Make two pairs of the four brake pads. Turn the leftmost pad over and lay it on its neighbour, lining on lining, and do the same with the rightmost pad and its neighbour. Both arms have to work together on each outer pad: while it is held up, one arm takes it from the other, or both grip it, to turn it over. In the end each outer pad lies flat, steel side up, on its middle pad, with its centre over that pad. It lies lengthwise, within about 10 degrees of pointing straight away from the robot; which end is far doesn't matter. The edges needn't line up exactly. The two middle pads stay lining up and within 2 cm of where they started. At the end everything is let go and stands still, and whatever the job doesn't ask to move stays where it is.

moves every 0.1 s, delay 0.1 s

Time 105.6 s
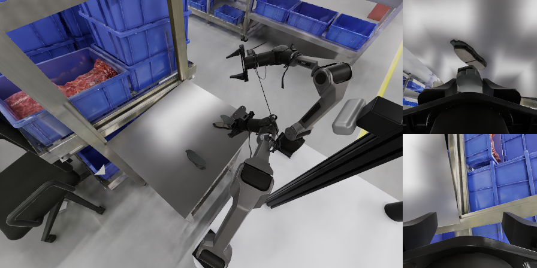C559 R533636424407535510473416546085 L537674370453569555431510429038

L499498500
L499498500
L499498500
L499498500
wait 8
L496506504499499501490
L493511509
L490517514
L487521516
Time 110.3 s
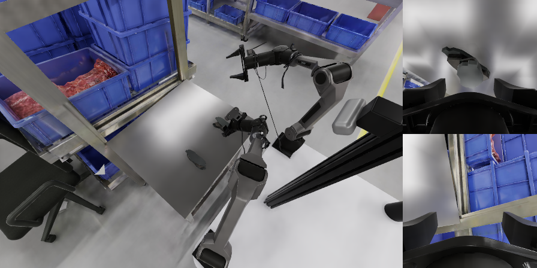C559 R533636424407535510473416546085 L532684377450567555431508428074

L502501498
L504496496
L505483491
L505470487500499499500
L494459482501498498500
L485458479502497497500
L479466480501496497500
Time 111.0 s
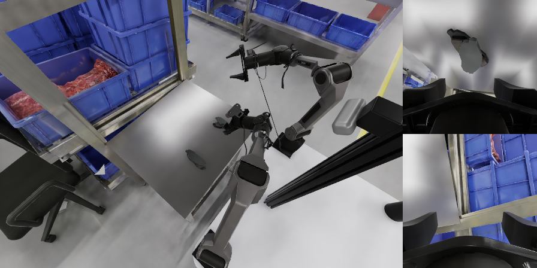C559 R533636424407535510473416546085 L532673374452567557432513428074

L475475483501495498500
L480486486500496499500
L485494489
L493500493
L497504496
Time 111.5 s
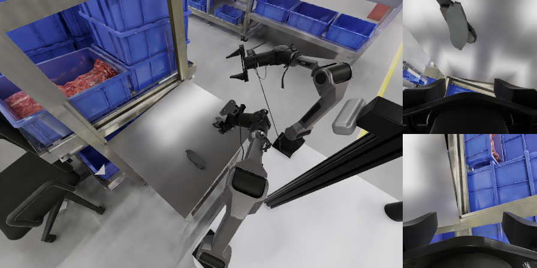C559 R533636424407535510473416546085 L525662369451566557436517425074

L499507497
L499508497
L499508497
L499508498
L499507498
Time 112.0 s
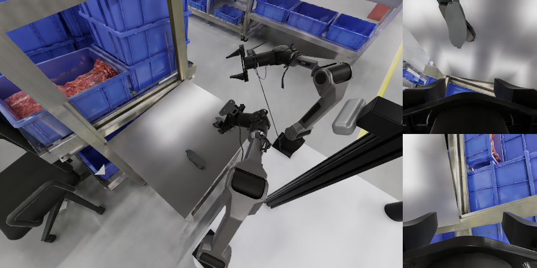C559 R533636424407535510473416546085 L524661369451566557436517425074

L500506498
L500506498
L500506498
L500506498
L500506498
L500505499
L500504499
L500503500
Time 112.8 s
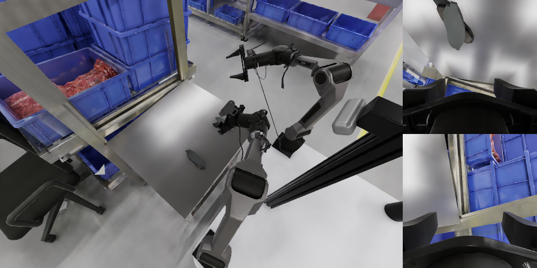C559 R533636424407535510473416546085 L524662368451567556436517425074

L500503500
L500503500
L500503500
L500503500
L500503500
L500503500
L500502500
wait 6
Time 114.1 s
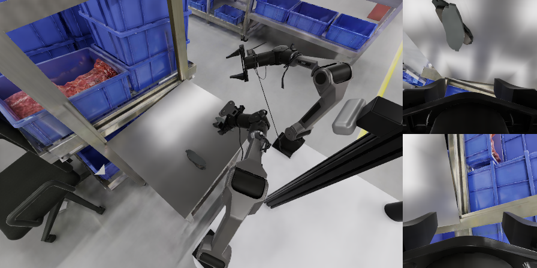C559 R533636424407535510473416546085 L524663368451567556436516425074

hold
hold
hold
hold
hold
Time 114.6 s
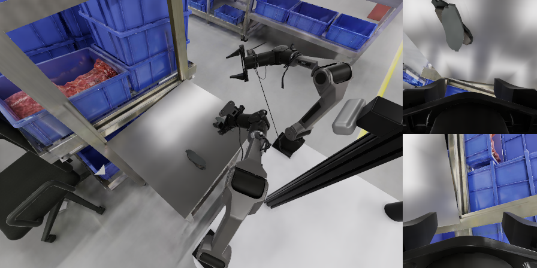C559 R533636424407535510473416546085 L524663368451567556436516425074

hold
hold
hold
hold
hold
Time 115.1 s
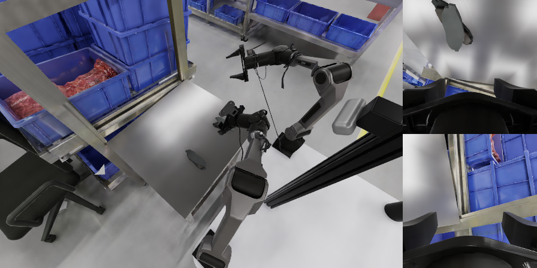C559 R533636424407535510473416546085 L524663368451567556436516425074

done
